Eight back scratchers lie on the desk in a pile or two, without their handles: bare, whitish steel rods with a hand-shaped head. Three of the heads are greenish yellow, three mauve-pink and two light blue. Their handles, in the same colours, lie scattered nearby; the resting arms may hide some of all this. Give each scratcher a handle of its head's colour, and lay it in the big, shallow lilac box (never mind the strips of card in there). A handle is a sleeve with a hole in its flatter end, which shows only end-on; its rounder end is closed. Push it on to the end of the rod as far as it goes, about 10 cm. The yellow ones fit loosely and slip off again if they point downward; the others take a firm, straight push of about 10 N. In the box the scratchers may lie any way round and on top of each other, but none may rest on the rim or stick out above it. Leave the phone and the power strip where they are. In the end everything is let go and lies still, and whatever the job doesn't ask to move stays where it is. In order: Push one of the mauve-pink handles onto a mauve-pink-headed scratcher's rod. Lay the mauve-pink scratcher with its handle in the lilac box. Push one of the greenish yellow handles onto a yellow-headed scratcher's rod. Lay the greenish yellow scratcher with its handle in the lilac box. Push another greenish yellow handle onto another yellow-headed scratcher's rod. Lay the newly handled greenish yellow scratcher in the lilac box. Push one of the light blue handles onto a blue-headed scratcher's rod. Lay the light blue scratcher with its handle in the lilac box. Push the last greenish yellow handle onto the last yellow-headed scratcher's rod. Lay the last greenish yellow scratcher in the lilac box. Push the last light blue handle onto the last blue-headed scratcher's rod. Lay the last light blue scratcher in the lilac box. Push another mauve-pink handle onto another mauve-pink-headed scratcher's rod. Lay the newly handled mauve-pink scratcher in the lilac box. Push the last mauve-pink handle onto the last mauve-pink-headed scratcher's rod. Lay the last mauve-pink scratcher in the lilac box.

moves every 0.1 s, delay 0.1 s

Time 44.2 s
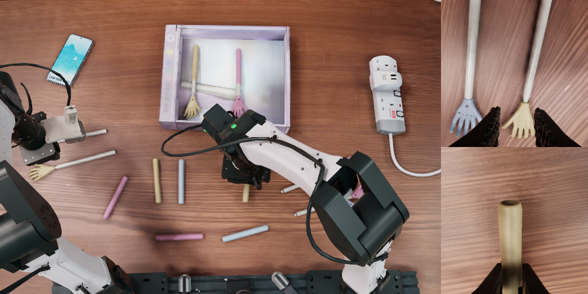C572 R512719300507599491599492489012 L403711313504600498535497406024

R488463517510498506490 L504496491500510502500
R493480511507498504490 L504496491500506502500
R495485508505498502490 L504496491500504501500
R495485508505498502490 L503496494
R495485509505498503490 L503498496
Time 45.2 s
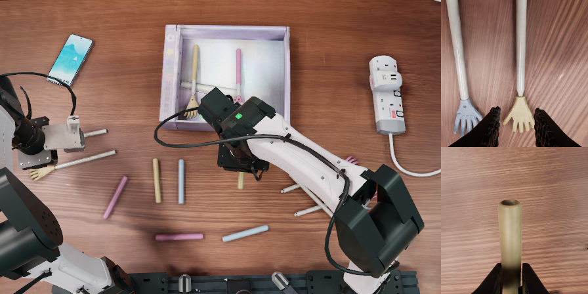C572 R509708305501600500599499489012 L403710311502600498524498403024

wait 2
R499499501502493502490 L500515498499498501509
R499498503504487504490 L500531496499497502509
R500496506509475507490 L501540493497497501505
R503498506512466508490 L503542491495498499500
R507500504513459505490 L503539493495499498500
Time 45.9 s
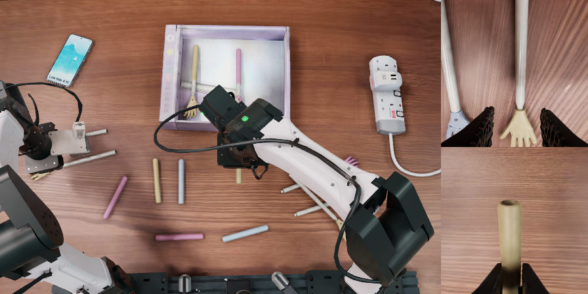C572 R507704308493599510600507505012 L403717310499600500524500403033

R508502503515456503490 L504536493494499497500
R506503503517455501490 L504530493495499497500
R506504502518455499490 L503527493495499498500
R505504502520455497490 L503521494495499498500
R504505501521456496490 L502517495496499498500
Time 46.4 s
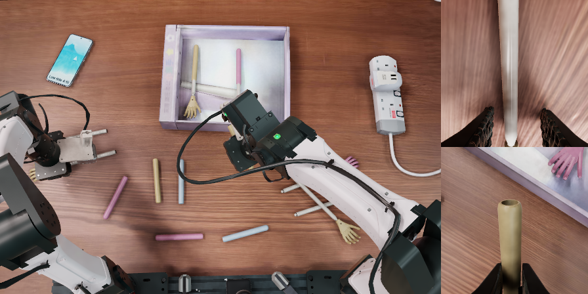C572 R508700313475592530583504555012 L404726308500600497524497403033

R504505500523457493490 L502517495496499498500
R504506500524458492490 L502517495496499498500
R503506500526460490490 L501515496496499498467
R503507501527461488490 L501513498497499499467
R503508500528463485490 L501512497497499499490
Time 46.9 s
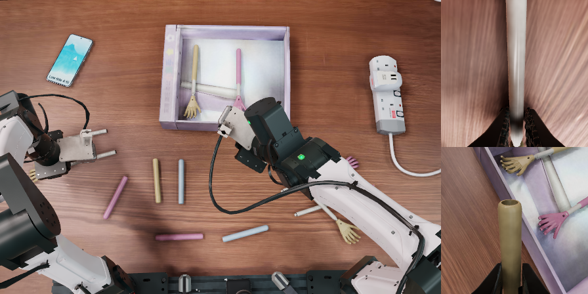C572 R508696318460578549547472584012 L404726309500600498524498403009

R503508500529465484490 L500510497497499499493
R503509500530467482490 L500499498497499499493
R503509500531468481490 L500489498497499499493
R503510499532470479490 L501468499
R502511498533472478490 L500447506503499502493
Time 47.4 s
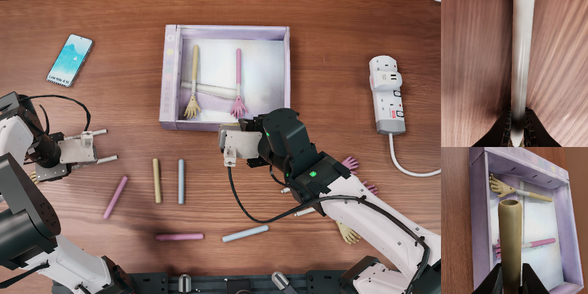C572 R508692323449558564507429571012 L405725306502600493524493403008

R501512496533475477490 L514444505506493500493
R501513495533477476490 L529452497505487496493
R501515494534480474490 L546470486501483492493
R500518493534482473490 L554481481499481489493
R492524484521487477490 L560488474495479488493
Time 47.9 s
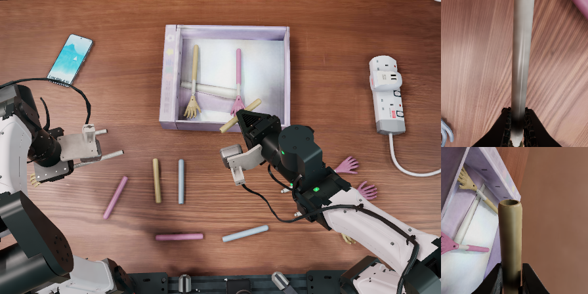C572 R507686326442532575475405521012 L416707302505600494531493405008

R483528475508492482490 L562490472492478488493
R483523477501495489490 L562489473490477490493
R491520483499498493490 L562489472489477491493
R499520489497500495490 L561489472487476492493
R499520489497500496490 L561489471486475493493
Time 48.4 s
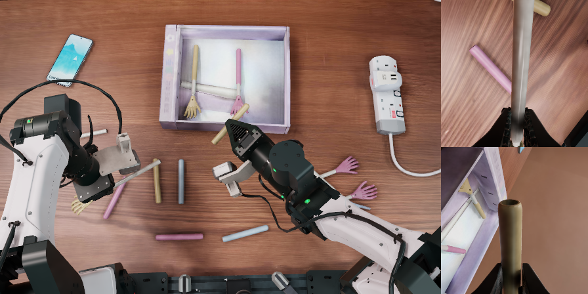C572 R502688321440529574460408503012 L441702289517597485547478414008

R500520489496500497490 L562488471484475495493
R500520490496499497490 L562488470482475497493
R501519491496499497490 L556490485484477498493
R500519491496499498490 L549493499487480499493
R500519491496498498490 L533495508491484499493
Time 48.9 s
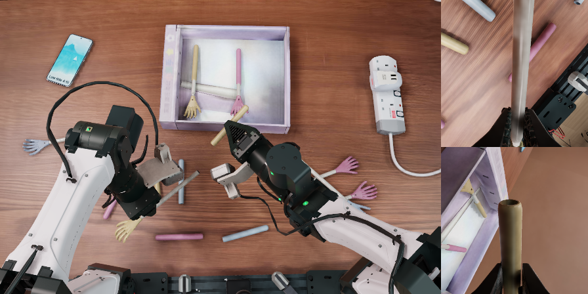C572 R502688321441529575459409503012 L464698278523593472561464430008

R500519491496498498490 L521496513494488499493
R500516493496499498490 L513496514497492499493
R499511496497499499490 L511496513499495498493
R499507498 L510497512500496498493
R500505499 L509497511500497498493
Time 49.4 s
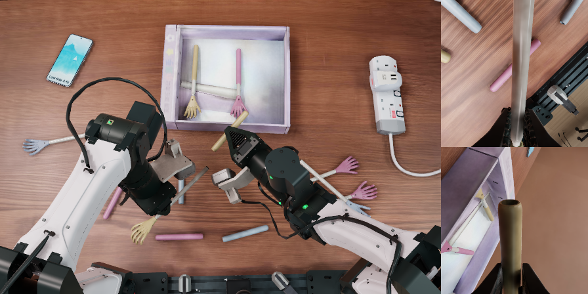C572 R502692319441532574457410505012 L470697278525592468568460439008

R500502499 L508497511499498498493
L507497511500498498493
L506497510500498497493
L506497509500498497493
L506497509
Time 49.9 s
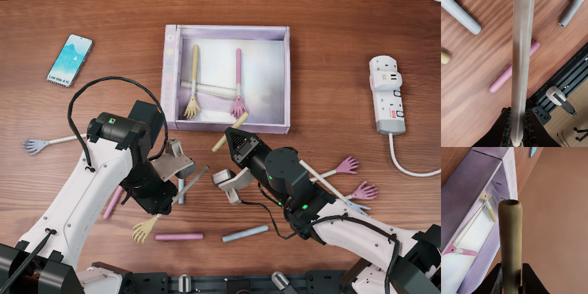C572 R502692318441533574457410506012 L470697279525591468569460439008

L505498508
L503499505
L501499503
hold
hold
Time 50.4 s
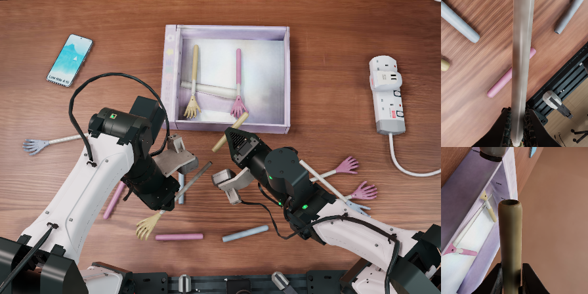C572 R502692318441533574457410506012 L472696280527591468569458440008

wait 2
R498504497498498500490 L500501501500499501493
R496507494496496500490 L500500501499498501493
R494507492496494500490
R493505492497494501490
R491503491497492501490 L499500499500501500493
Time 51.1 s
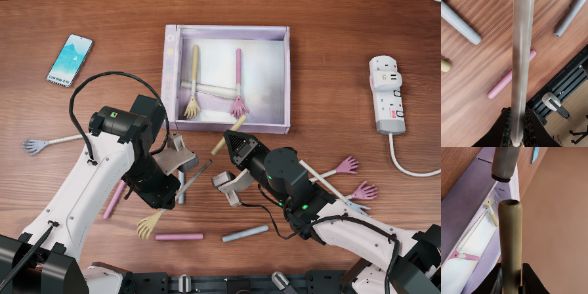C572 R501694317439535571457410507012 L472696281527591468570458441008

R489502489497490501490
R490501491499491500490
R493499494502492499490 L499500499501502500493
R494498496506492495490
R495498496510491492490
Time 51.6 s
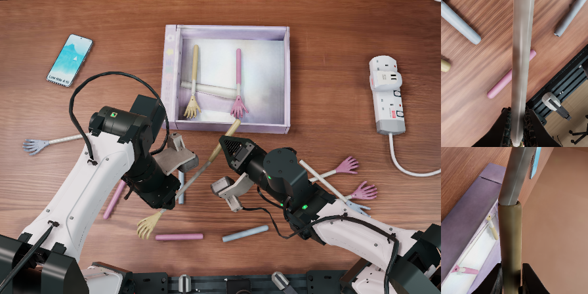C572 R499695314433536565456410505012 L472696281527591468570458441008

R496498497511491491490
R496498498512491490490
R497501496505495495490
R497505495498499499490
R499510494485506507490
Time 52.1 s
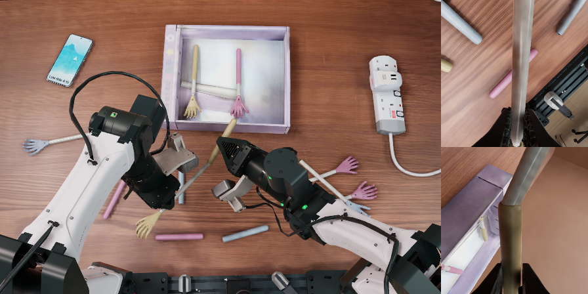C572 R498694314431535564451413494012 L472696281527591468569459440008

R500515492474513514490
R499516490470515517490
R497514489470515518490 L502500499500498499493
R497509492479510513490 L503499499
R498504495488505508490 L503499500
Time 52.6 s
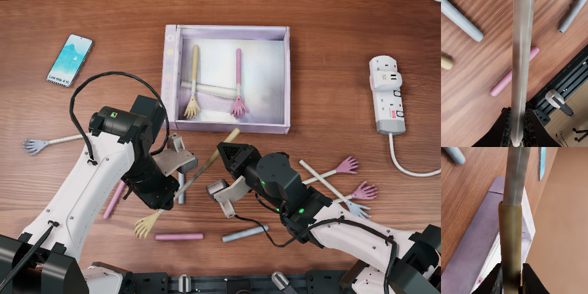C572 R498698311435542563467409526012 L471697281526591468569460440008

R499502498494502504490 L502499500
R499501499497501501490
hold
hold
hold
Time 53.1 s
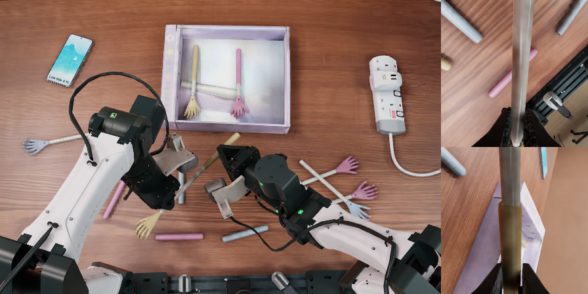C572 R497699310435543563473410534012 L472696281527591468570459441008

hold
hold
hold
hold
R499499501501497500490
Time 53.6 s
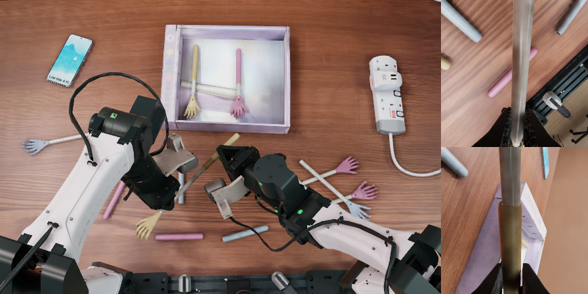C572 R497699310435544562473410535012 L471696281527591468570459441008

R499500501501494501490
R494500495500492501490 L503499502501501498493
R488501489499490502490 L504499504
R484501484499491502490 L505499504501501498493
R481501479499492502490 L505498505501500497493
R476501474499493501490 L504498504
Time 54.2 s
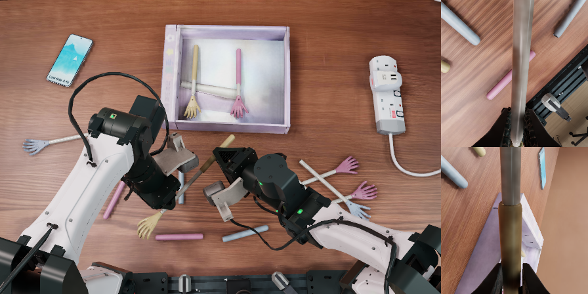C572 R495698308431543558472410532012 L472696281528591469570458442008

R473501470498494501490 L504498505
R470500466497494502490 L504498504502502498493
R467499463497494502490 L504498505502502497493
R465498461498491502490 L506498506502502497493
R464498460497490502490 L507497507503502496493
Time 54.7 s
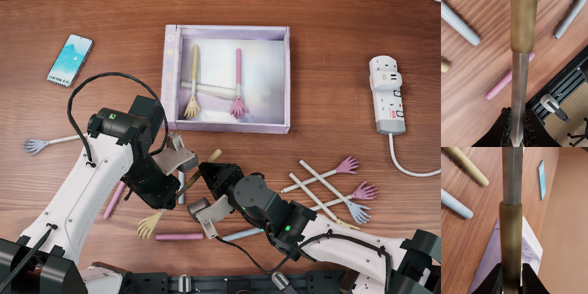C572 R487698299431543558472410532012 L472696281529591469570458443008

R471499467497489502490 L507497507503502496493
R477499473497489503490 L507496507503502496493
R483500481498491502490 L505497505501501497493
R488502488499493501490 L503499502500501499493
R492503494499496500490 L500500500499500501493
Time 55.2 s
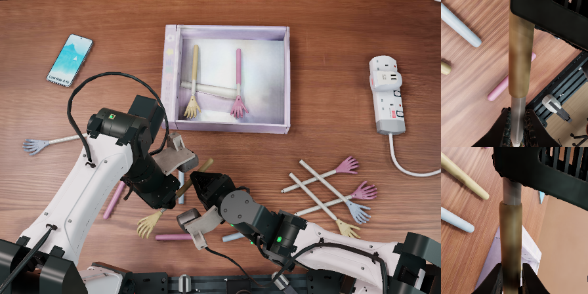C572 R484697295432542560472410532012 L472696281529591470569459441008

R498504500500499499490 L497501498498501502493
R497503500500499499523 L497501498
R497503500500499499523 L498501498
R497502500500499500516 L498501498
R496496502 L496502498498501503493
R496495502 L495502498498501503493
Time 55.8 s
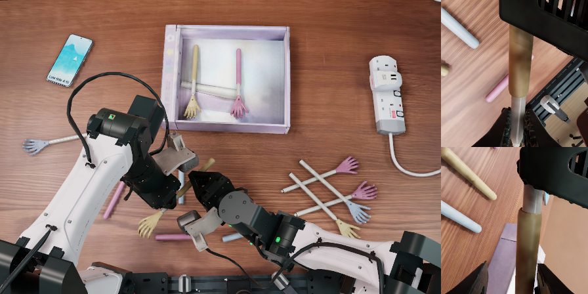C572 R484700295433545559469411533033 L473696281530591470569458441008

R497495502 L495502498498501504493
R497495502 L496502499499501503493
R498496502 L496502500499501503493
R506494498 L499502513501498504493
R514490494 L503502525502495505493
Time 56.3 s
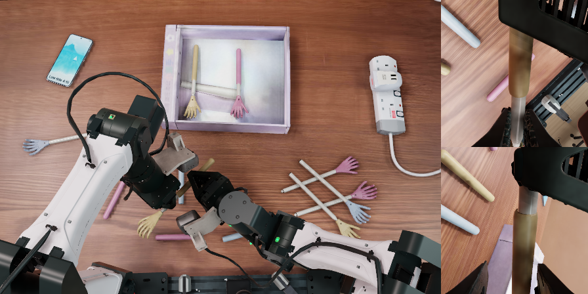C572 R483699295432544559470410532033 L472696282529591470569459441008

R527486486495501498500 L509502548505489506493
R537487478490502496500 L514503564508484507493
R537492472476506490500 L516503573509480507493
R531498469464510485500 L516503573509478507493
R520492471459517484500 L515503573509476506493
